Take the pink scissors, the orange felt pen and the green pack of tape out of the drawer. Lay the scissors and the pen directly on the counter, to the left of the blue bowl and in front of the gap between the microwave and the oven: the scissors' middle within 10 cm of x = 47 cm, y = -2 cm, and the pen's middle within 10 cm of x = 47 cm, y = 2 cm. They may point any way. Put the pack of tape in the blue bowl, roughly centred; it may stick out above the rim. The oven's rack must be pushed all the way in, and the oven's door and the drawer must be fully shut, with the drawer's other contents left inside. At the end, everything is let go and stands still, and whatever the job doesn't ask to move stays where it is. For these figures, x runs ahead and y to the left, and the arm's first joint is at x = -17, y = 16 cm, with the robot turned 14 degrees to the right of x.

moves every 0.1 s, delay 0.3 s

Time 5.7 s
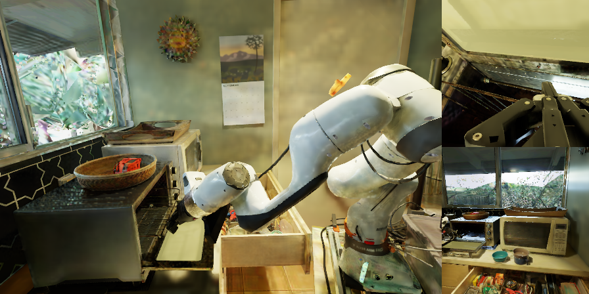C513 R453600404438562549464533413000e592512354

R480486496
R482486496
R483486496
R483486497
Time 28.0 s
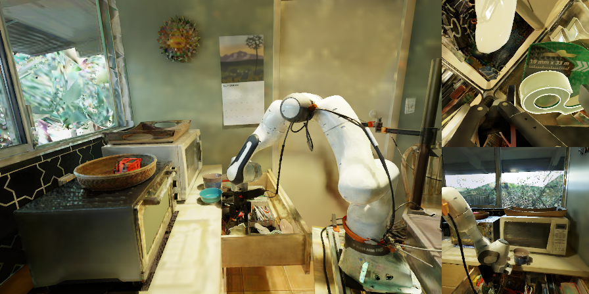C513 R521664494500597477426485434073e579515451

R494516501
R494514501
R494511502
R494509503
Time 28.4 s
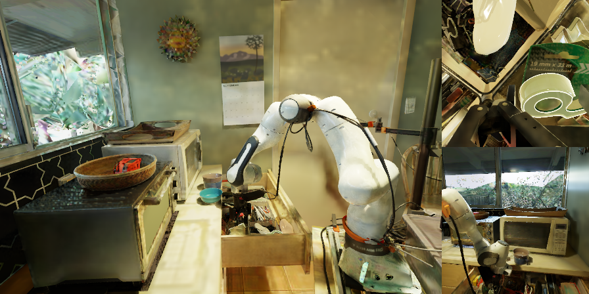C513 R521666493500597477426485434073e578516452

R494507503
R494507503
R494506503
R496505502
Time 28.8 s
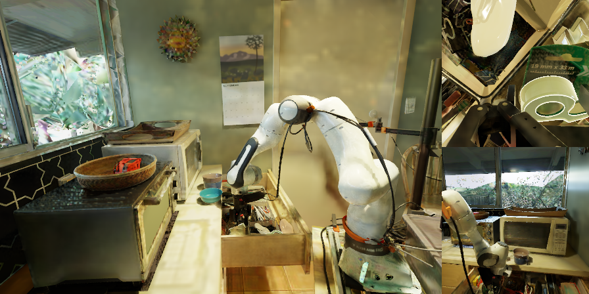C513 R521668493501597477426485434073e577517453

R498503501
hold
hold
R501498500
